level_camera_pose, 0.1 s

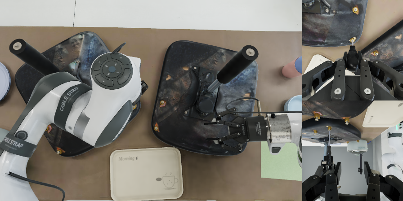R 196 636 -4, -91 42 -6, 6 -1 -100, 45. L -59 655 99, 0 100 0, 79 0 62, 26. Camera 874, 1 99 15, 100 -1 0
R549659249409542494506499400045 L485664275500600500579500562026

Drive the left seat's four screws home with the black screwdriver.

L485664274500600499594501534000
